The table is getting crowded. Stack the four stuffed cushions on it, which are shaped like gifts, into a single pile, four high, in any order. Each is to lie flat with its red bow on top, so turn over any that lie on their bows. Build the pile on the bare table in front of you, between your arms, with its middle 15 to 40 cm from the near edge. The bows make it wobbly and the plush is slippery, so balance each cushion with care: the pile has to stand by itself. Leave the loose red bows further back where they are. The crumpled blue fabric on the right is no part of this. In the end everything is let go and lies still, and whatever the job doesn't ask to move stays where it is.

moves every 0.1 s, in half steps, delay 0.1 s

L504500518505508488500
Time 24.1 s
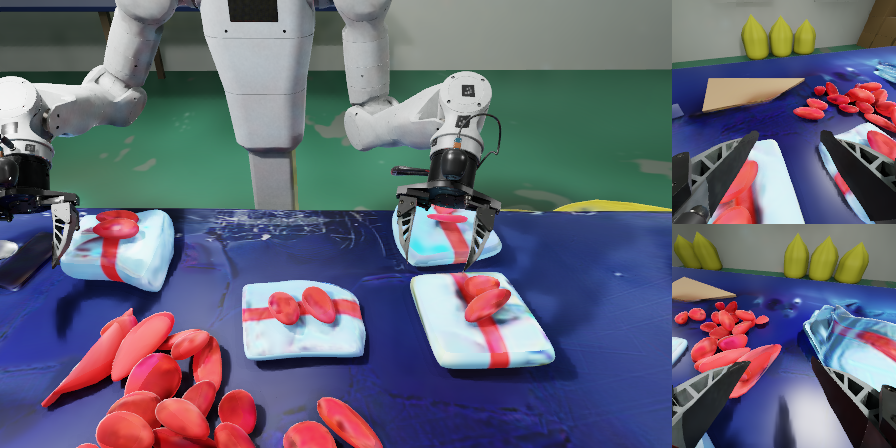C536 R387613374522558421403502475082e374596503 L534609372477555420404500527083e522606491

L511498535510514477500
L518498546511518469493
L516498548511520467493
L516500550513522469492e568476526
L514500549515524471495e568470524
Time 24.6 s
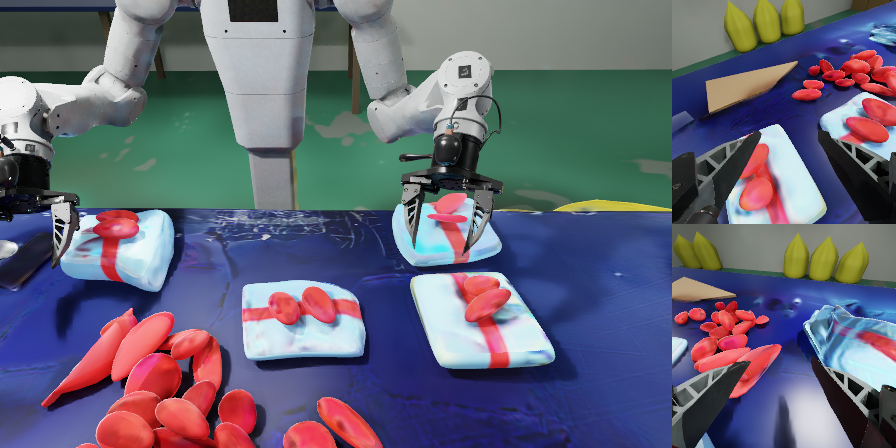C536 R387613374522558421403502475082e374596503 L537608382479566428410517541076e535602497

L518498548513522471494
L520498548513522469500
L518500548515524471494
L520500548515526473500e582436528
L520500548514526475494e582428530
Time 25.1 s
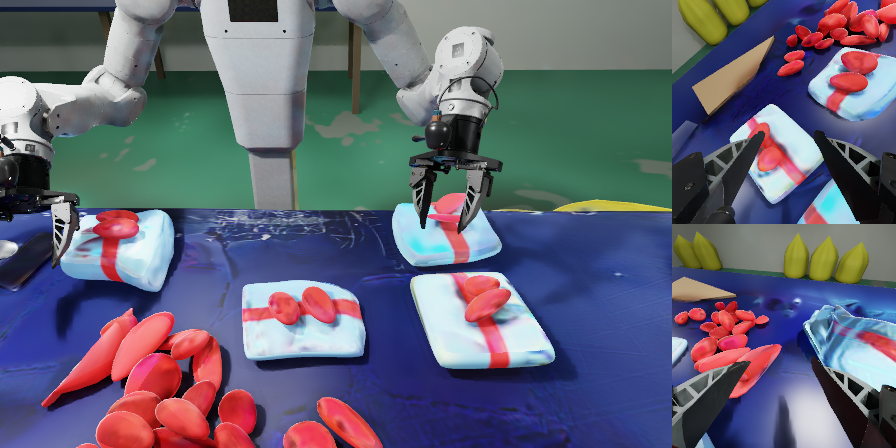C536 R387613374522558421403502475082e374596503 L540608394483579441427530562066e552593502

L520502550515526473500
L518502550516528475494
L516502550516528477500e552430519
L518500548514528479494e550426521
L517504552516530477500
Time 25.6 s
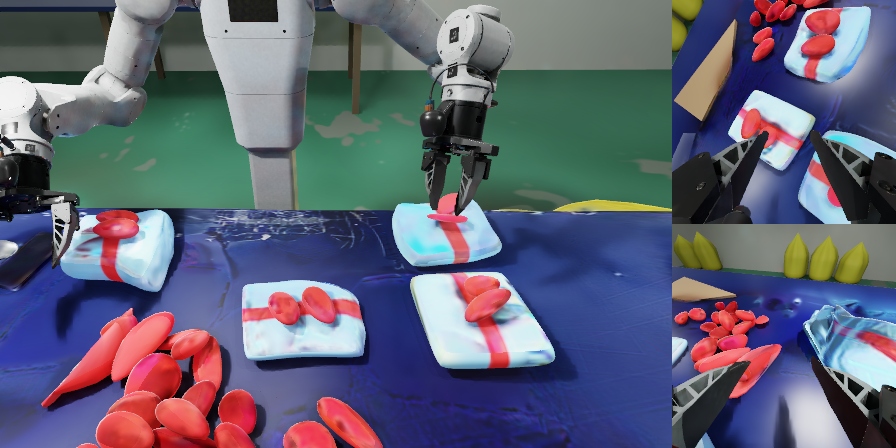C536 R387613374522558421403502475082e374596503 L544607406487588455452534581057e567577508

L517506552518530480500
L516504550518530482500
L516504548516528483500e527438511
L516504548516530483500e527434513
L517510554520532484500
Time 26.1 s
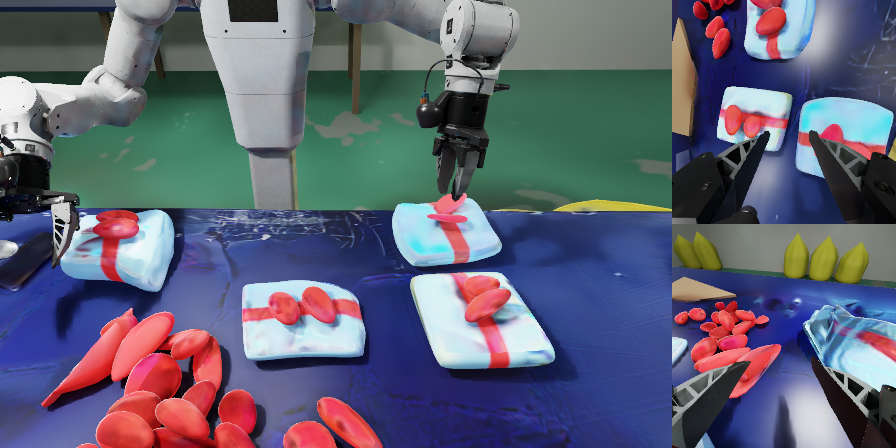C536 R387613374522558421403502475082e374596503 L548608418492595471481527594054e574564511

L513512551519530488500
L507506529511516493500
L508510525511516493500e512458501
L507510529513520493500e512458501
L509512531513518493500
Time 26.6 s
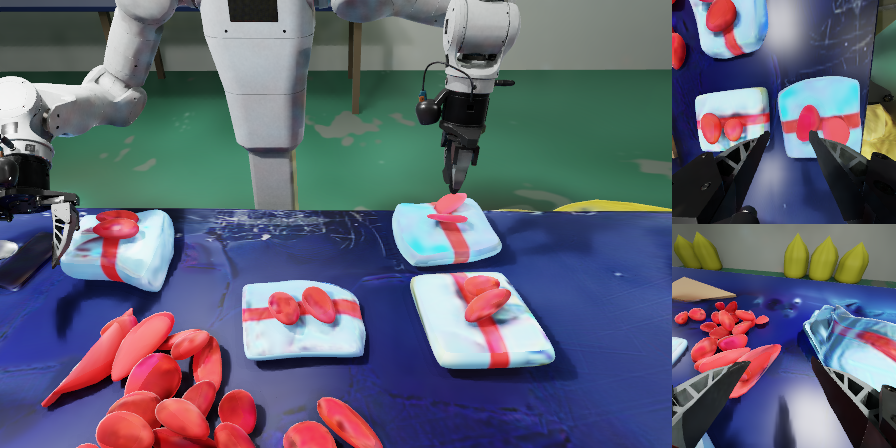C536 R387613374522558421403502475082e374596503 L550610427495599484504516599054e577555512

L504508520508510497500
L503510512506510497500
L503512510506512497500e511462493
L503514510506510497500e511456491
L505514514508508497500
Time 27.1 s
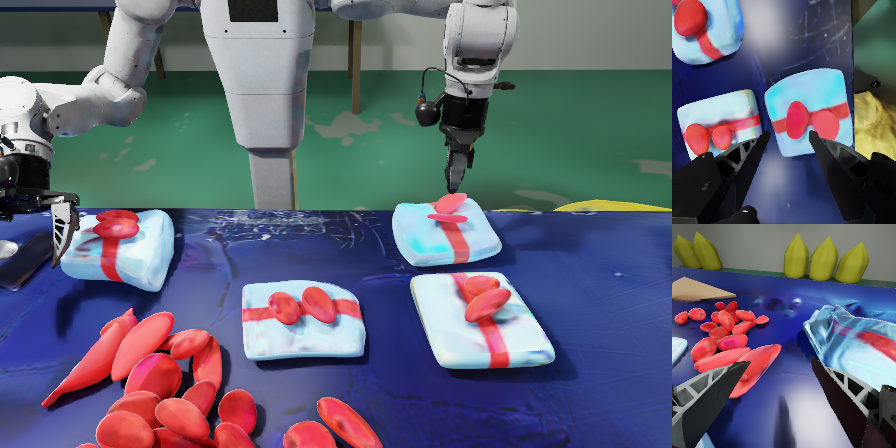C536 R387613374522558421403502475082e374596503 L551612431497599490516510598054e579549512

L503514512508508499500
L503510508506508499500
L501510510506508497500
L501506506504506498500e505486494
L500504502e502488498
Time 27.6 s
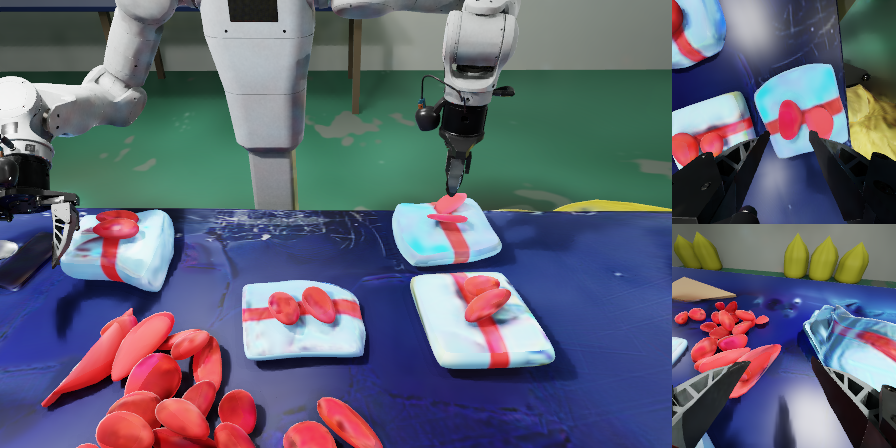C536 R387613374522558421403502475082e374596503 L552615433499600495523505597054e580545510

hold
hold
hold
L502516502
L504532504
L503546508
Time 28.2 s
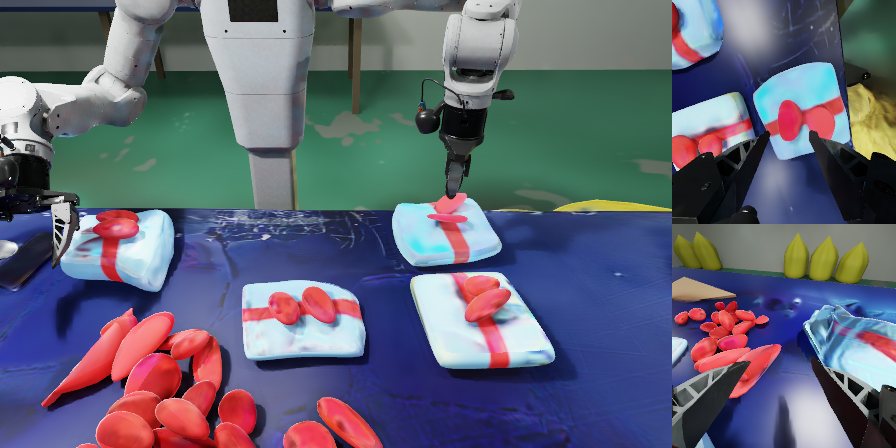C536 R387613374522558421403502475082e374596503 L552617433499600495524505597054e580544510

L503550506500498498500
L503534506
L501526506
L500526500
L500528502
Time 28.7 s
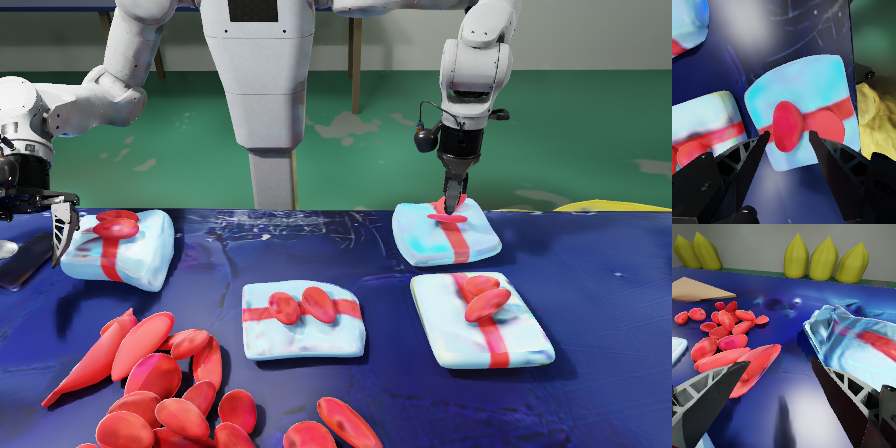C536 R387613374522558421403502475082e374596503 L553626433499600495523505597054e580543509

L500516502e500510498
L502514502e498512500
L500512496
L500512498
L500512498
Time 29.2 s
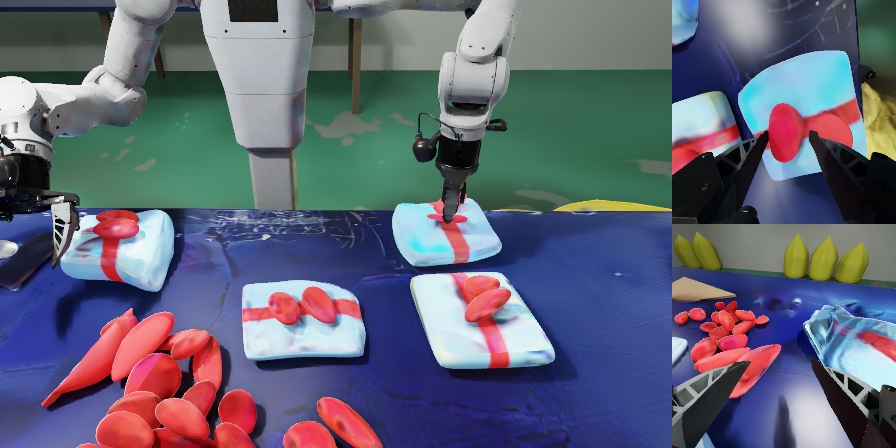C536 R387613374522558421403502475082e374596503 L553630434499600495523505597054e580544508

L500512500
L500512500
L500510500
L502506502502500500460
L502502502502500500460
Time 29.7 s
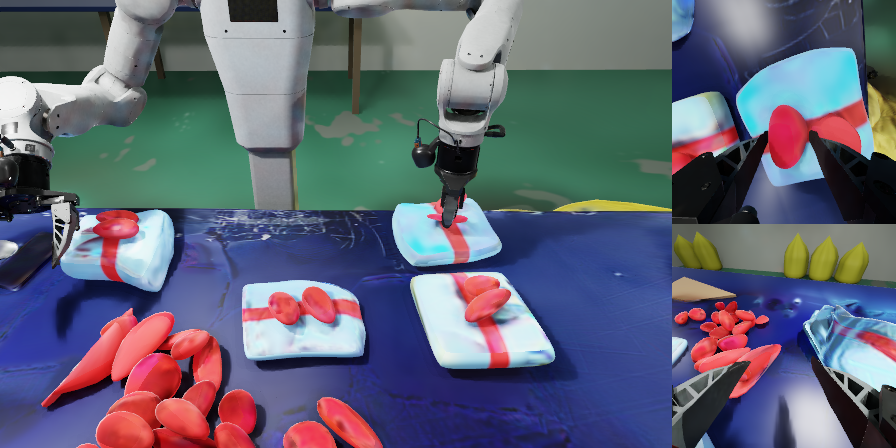C536 R387613374522558421403502475082e374596503 L553633433499600495523505597049e581544507

L500500502500500500460
L500500502500500500460
L500500502500500500460
L500500502500500500461
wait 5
L500478500
L500456500
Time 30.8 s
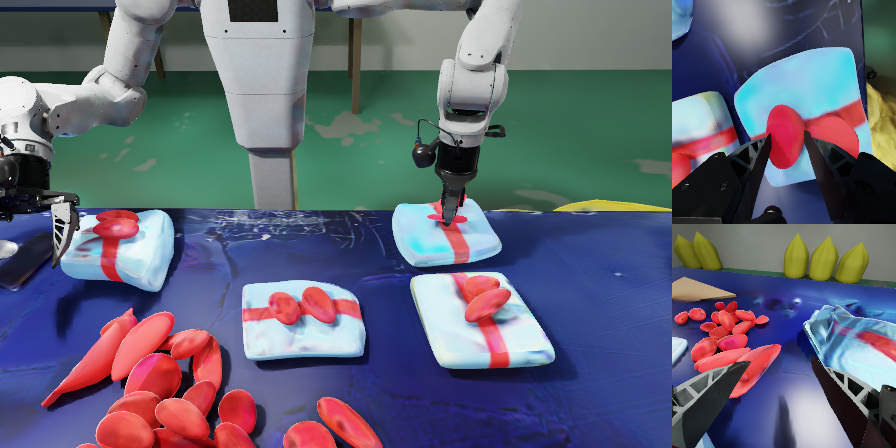C536 R387613374522558421403502475082e374596503 L553632434500600496523504597040e581544507

L473450491498510500490
L447458489498520500490
L443464491498522500490
L441472491498522500490
L433478490500524500490
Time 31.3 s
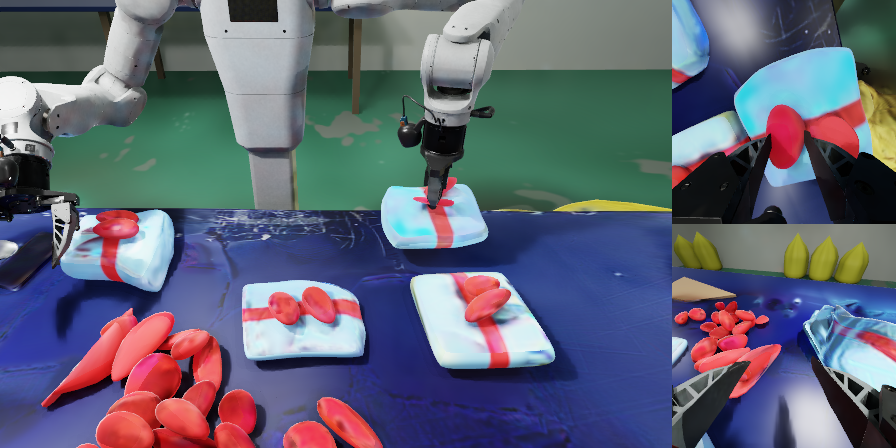C536 R387613374522558421403502475082e374596503 L544623434499600496534504594040e581543504

L426482491500526500490
L454488494498516500490
L454490496500516500490
L438490494500520500490
L426486493500526500490
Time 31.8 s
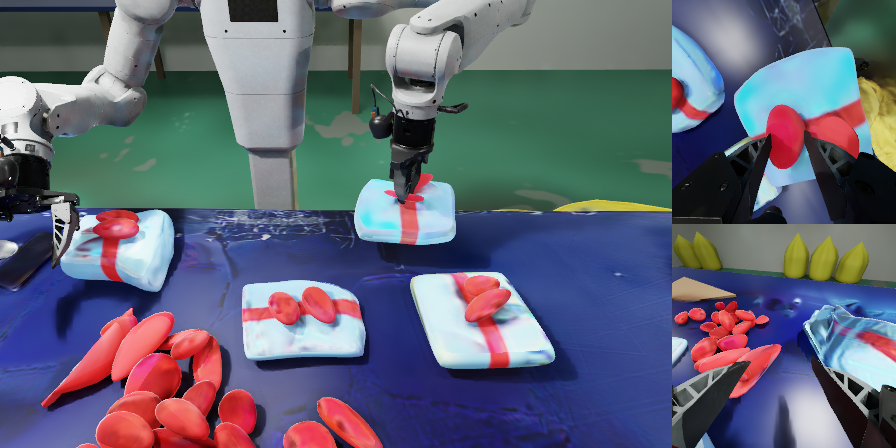C536 R387613374522558421403502475082e374596503 L529619433498600497549504587040e583538492

L456490496500516498490
L456492494498516498490
L438492494500520500490
L426490495500526500490
L454494496498516498490
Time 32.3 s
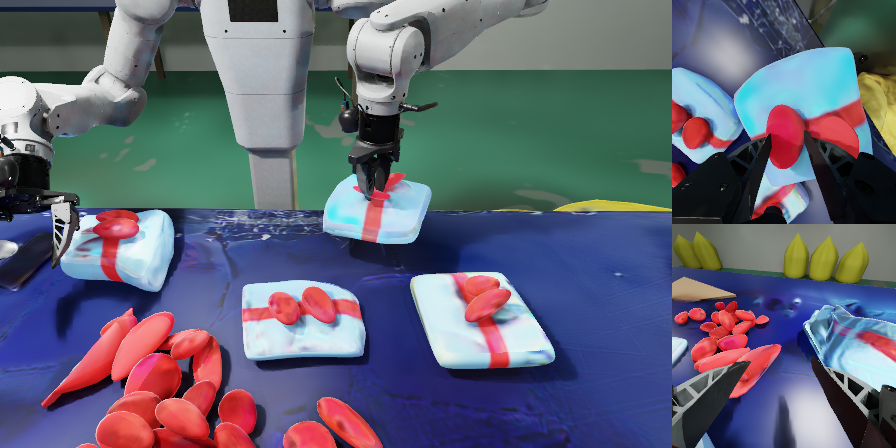C536 R387613374522558421403502475082e374596503 L514617432498600498563503578040e580530474

L454496498500516498490e474466437
L438496498500520500490
L430492492498526498490
L454496494500516500490
L454498496500516500490
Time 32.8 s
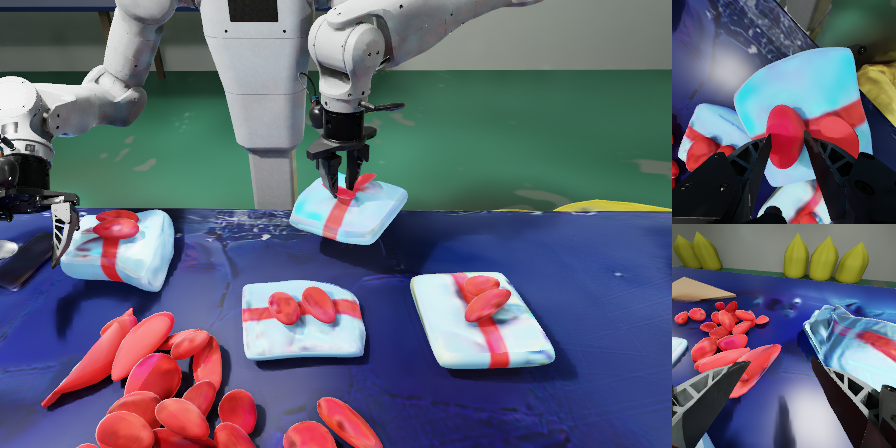C536 R387613374522558421403502475082e374596503 L500616431498600498575503566040e572523455

L438498496500520500490
L424496495500524500490e429466423
L452498498500516500490e450470451
L457498492498516498490
L440500495498520500490
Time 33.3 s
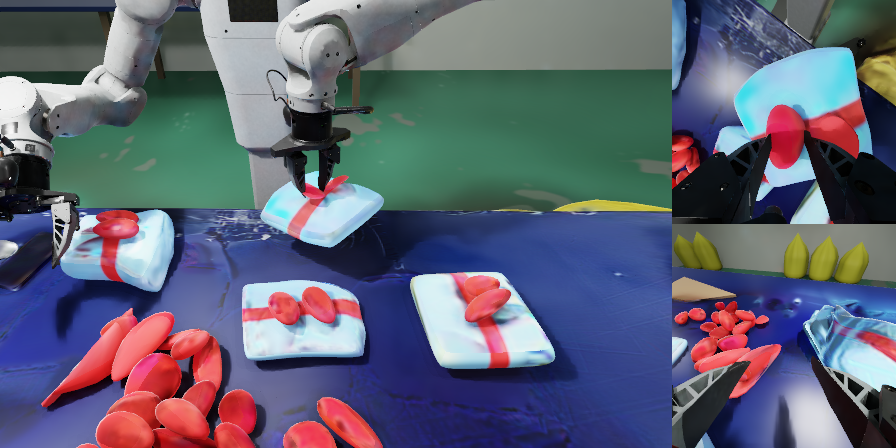C536 R387613374522558421403502475082e374596503 L486616431497600499584503554040e560518442

L424500495498524500490
L452500500500516500490
L452502498500516500490e442480471
L438504496500520500490e427478465
L428504491498524500490
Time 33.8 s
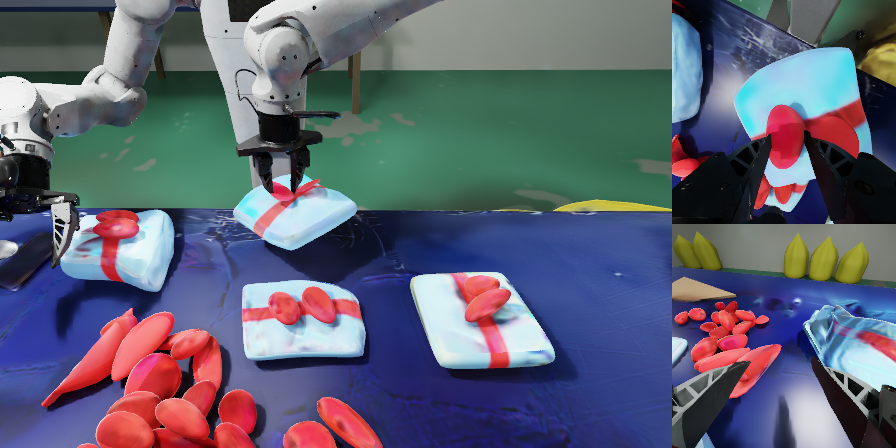C536 R387613374522558421403502475082e374596503 L472616430497600499592503540040e546516432

L452502496498514500490
L452506500500514500490
L438510498500520500490e428488479
L432512498500520500490e419486481
L456508496498514498490
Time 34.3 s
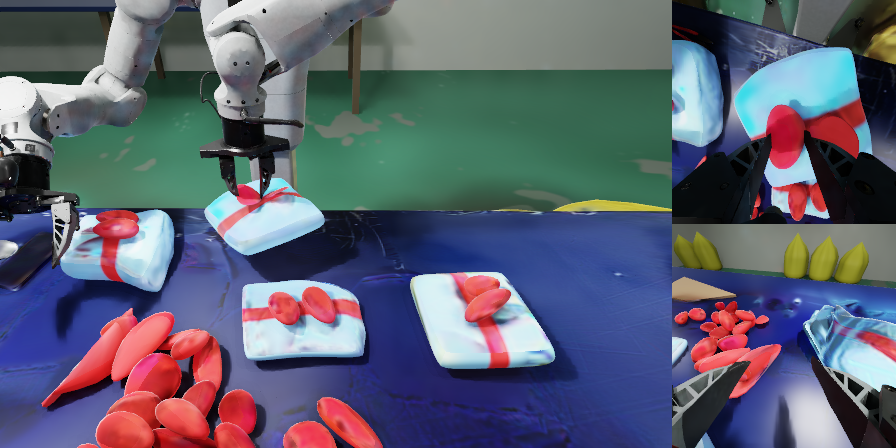C536 R387613374522558421403502475082e374596503 L457618430496600500597504524040e530514426

L468514495498512500490
L470518497500512500490
L474520500500510500490e458492496
L480518500500508500490e460486500
L486512497498508500490
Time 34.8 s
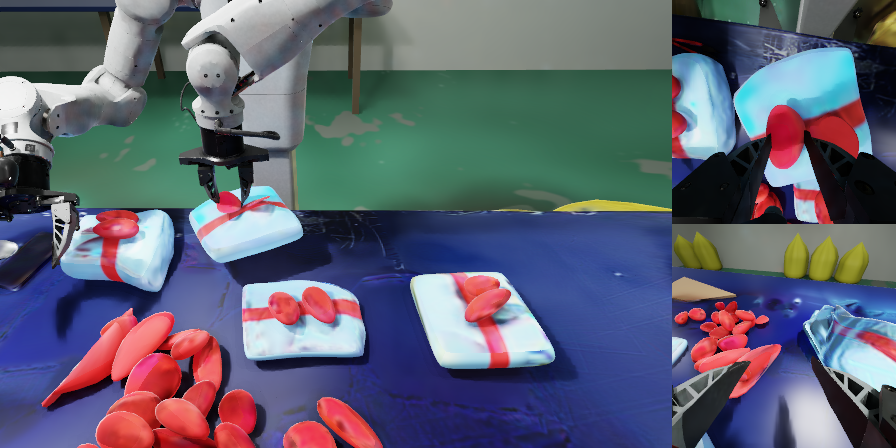C536 R387613374522558421403502475082e374596503 L449622429496600501599504514040e519514423

L488508495498506500490
L488508497
L488510499500504500490e474488502
L490510499500506500490e472484503
L493506493
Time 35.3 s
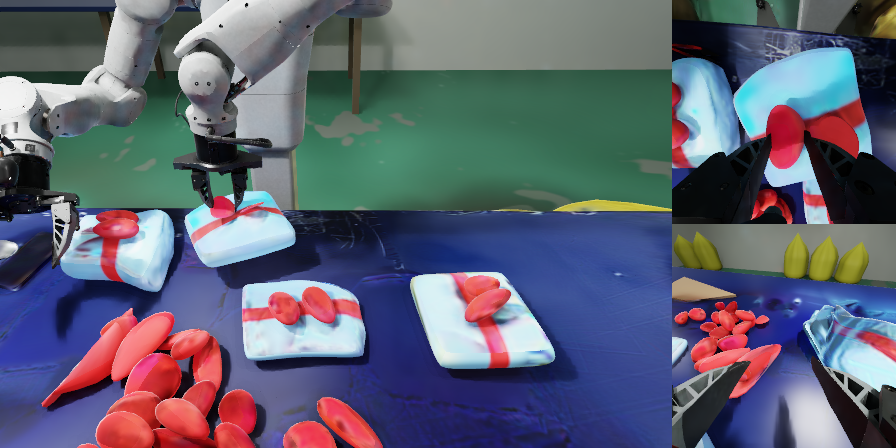C536 R387613374522558421403502475082e374596503 L446624429496600501599504509040e514513423

L492504495
L494502497
L498500500
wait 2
L496512498498502498490
L496520496
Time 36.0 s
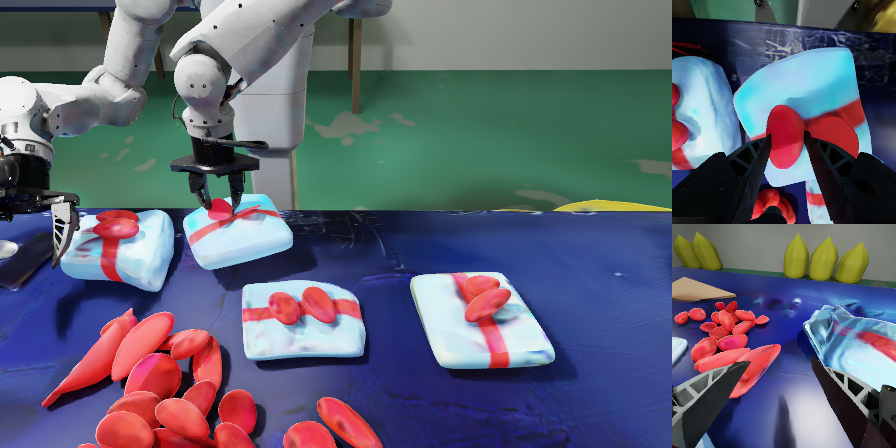C536 R387613374522558421403502475082e374596503 L445625428496600500600504508040e511512424

L496522498498504498490
L498518498e474496502
L498516500e474492504
L501512494
L500508496
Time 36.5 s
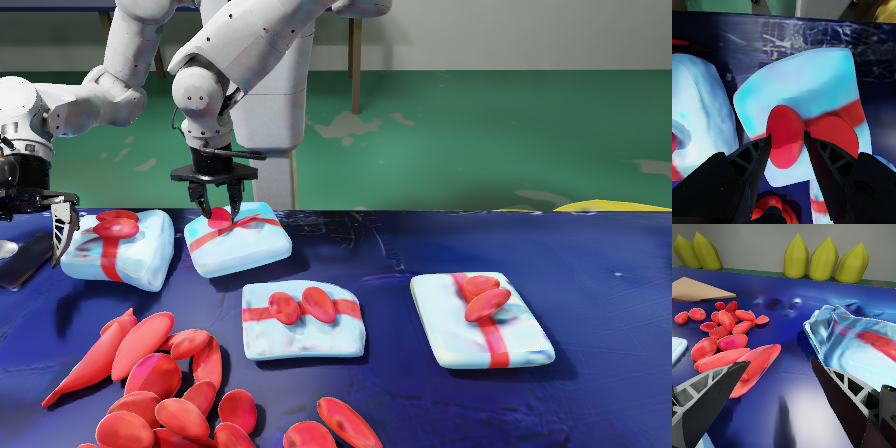C536 R387613374522558421403502475082e374596503 L445630428497600499600503506040e506512424

L500508498
L500512498e482494504
L500512498e480492504
L502504496498500498514
L500500498500500498513
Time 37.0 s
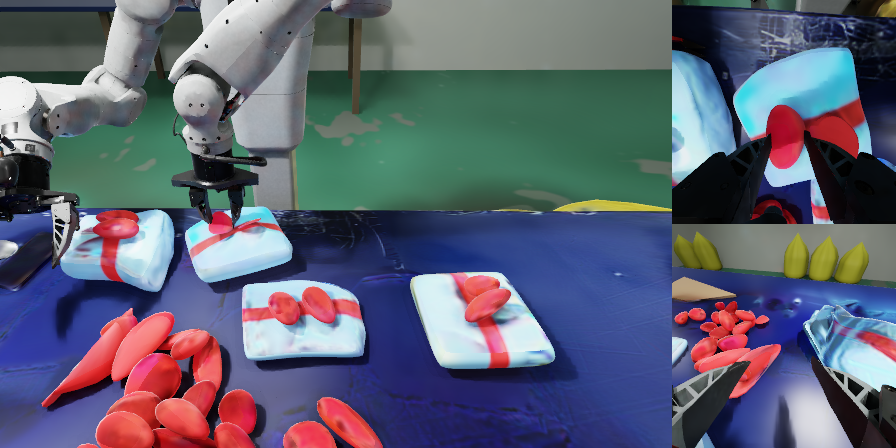C536 R387613374522558421403502475082e374596503 L445632428497600499600503506040e504512424

L498498498500500498511
hold
hold
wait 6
R503498514505492512500 L502480500
R507498529510484525500 L502460500
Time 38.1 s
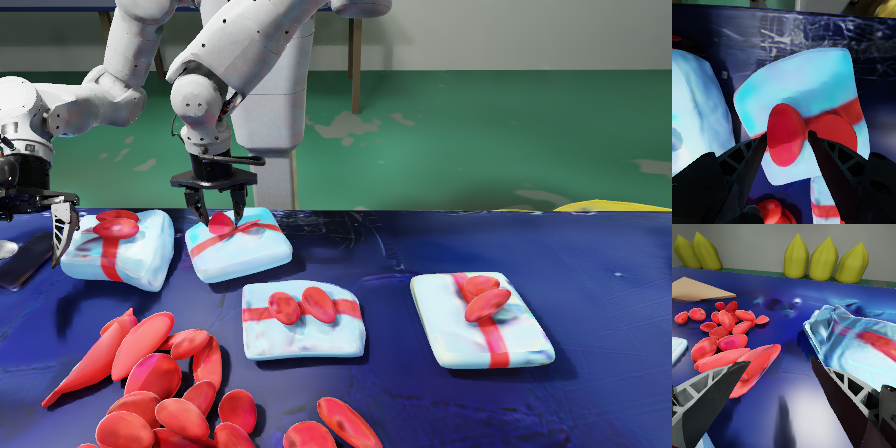C536 R387613375521558422403500474082e373594504 L445632428499600500600501506052e504511424

R513496537509478531495 L503444492
R512500539511476531495 L507438489502498502500
R511500535512478527494e440440502 L519452466504494502500
R509500531510480523500e446440501 L533470445506494501500
R508502527508484519500 L535482443506492501500
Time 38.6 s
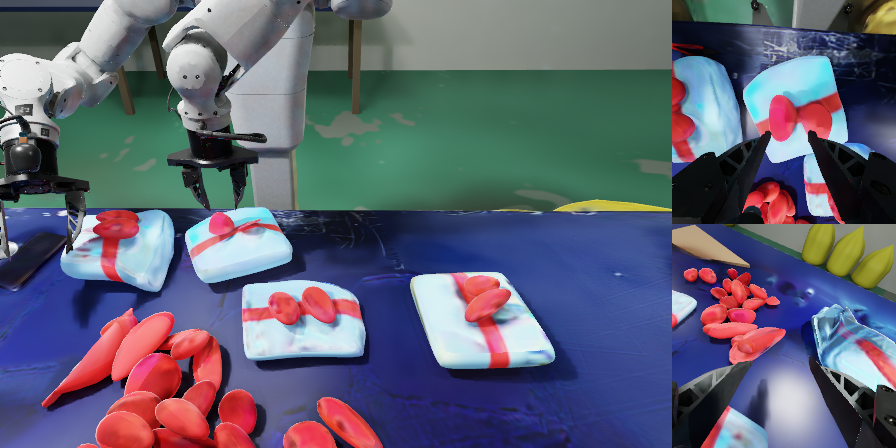C536 R389612383519570431412480456076e360583504 L447620425498600503600502507052e510505427

R510502527508484517500 L535490443506492501500
R510502527508482517500 L540494439508492499500
R506500525508484517500 L540498437506492499500
R506498525507484517494e463438491 L540502441506492501500
R506498527508480519494e463432491 L542504440508492499500
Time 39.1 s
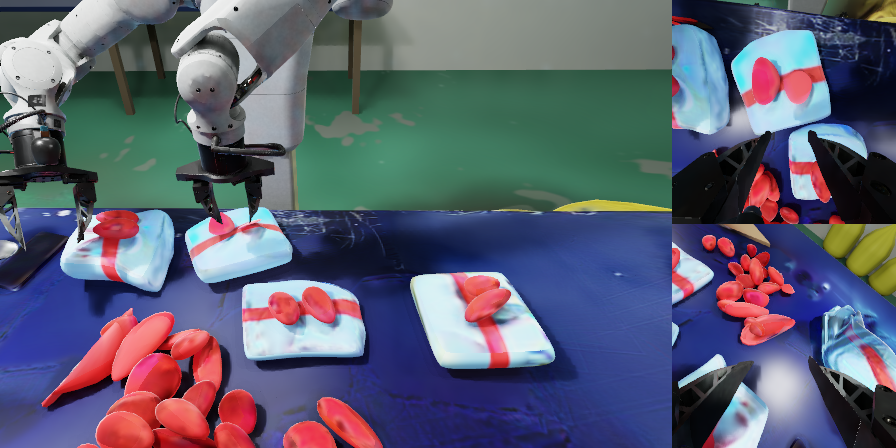C536 R391612390517577439423471442074e351571503 L456617410498600509599501512052e517506426

R506502527508480519500 L542504440508492499500
R506500525508482517500 L540506441508492501500
R508500527509480515500 L544510442508490499500
R506498525509482515500 L541512444508490499500
R506500525509482515494e481442484 L539514445508492499500
